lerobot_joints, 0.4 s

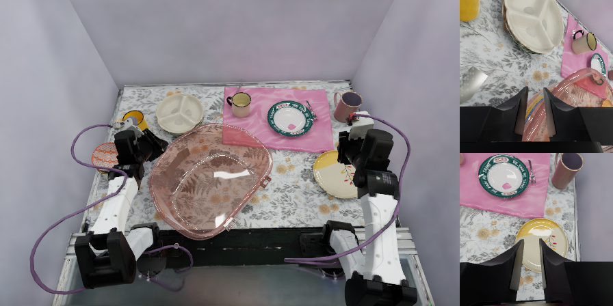R joints -10 45 50 -36 -8 -12, 261 -335 229, 87 -2 -49, 5 -99 13, 23. L joints 6 59 37 -8 14 -30, 328 283 156, 86 -15 -48, 16 -82 55, 25. Camera -183 16 952, 51 2 -86, 0 -100 -3
{"right_j1.pos": -10.0, "right_j2.pos": 44.7, "right_j3.pos": 49.7, "right_j4.pos": -35.5, "right_j5.pos": -8.0, "right_j6.pos": -12.1, "right_grip.pos": 25, "left_j1.pos": 6.3, "left_j2.pos": 59.4, "left_j3.pos": 37.0, "left_j4.pos": -7.8, "left_j5.pos": 14.3, "left_j6.pos": -30.5, "left_grip.pos": 28}

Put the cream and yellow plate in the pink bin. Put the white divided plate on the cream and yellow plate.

{"right_j1.pos": 1.2, "right_j2.pos": 36.8, "right_j3.pos": 41.0, "right_j4.pos": -42.4, "right_j5.pos": 1.7, "right_j6.pos": -24.1, "right_grip.pos": 24, "left_j1.pos": 8.3, "left_j2.pos": 76.9, "left_j3.pos": 48.9, "left_j4.pos": -6.8, "left_j5.pos": 8.1, "left_j6.pos": -38.5, "left_grip.pos": 26}
